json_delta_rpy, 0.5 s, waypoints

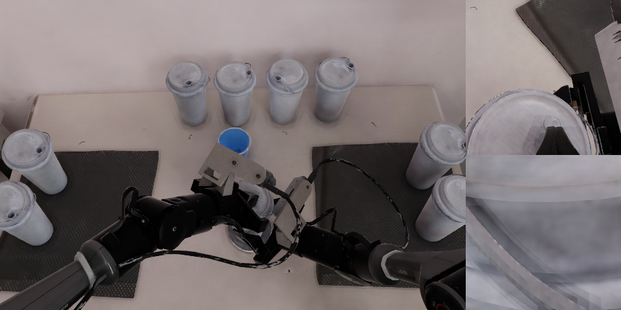R 320 -27 73, 52 77 -37, 83 -56 -3, 69. L 312 -28 173, 42 -57 -71, -63 -74 23, 0. Camera -2 -14 848, 52 2 -86, -1 -100 -3

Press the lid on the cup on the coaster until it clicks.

{"right": {"position": {"x": -0.9, "y": -0.9, "z": -1.7}, "rotation": {"roll": -0.9, "pitch": 0.2, "yaw": 0.3}, "grip": 0.69}, "left": {"position": {"x": -1.7, "y": 2.3, "z": 13.8}, "rotation": {"roll": 1.7, "pitch": 1.2, "yaw": -0.3}}}
